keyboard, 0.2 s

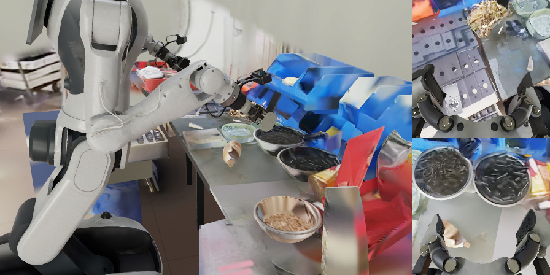R 182 386 1112, 74 61 30, 38 -2 -92, 121. L -94 358 1751, 82 56 -12, -14 -2 -99, 121. Camera 566, 0 37 93, 100 0 0

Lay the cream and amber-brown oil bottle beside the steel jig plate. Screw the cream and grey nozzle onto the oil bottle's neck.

R> a2 f1 w1 k4 q2 x25 L> d2 f4 s7 i1 j2 x39
